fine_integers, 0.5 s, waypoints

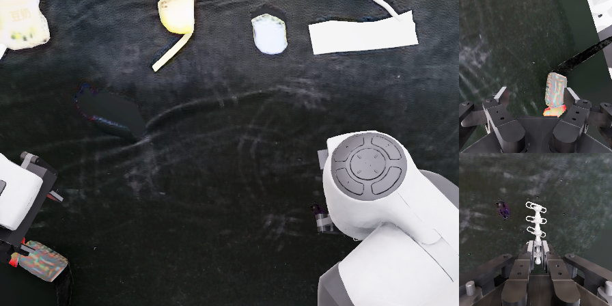R 352 -206 90, 10 -21 -97, 13 -97 22, 10. L 327 259 134, -1 -17 -99, -94 35 -5, 72. Camera 129 -17 870, 39 2 -92, 4 -100 0
35240,-20642,9007,29127,2021,1287,969,32718,25879,13373,17223,-24920,2084,7171

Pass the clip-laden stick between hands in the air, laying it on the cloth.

43776,-9278,11007,25729,14386,1821,0,44124,16345,15373,16891,-18968,6874,6252
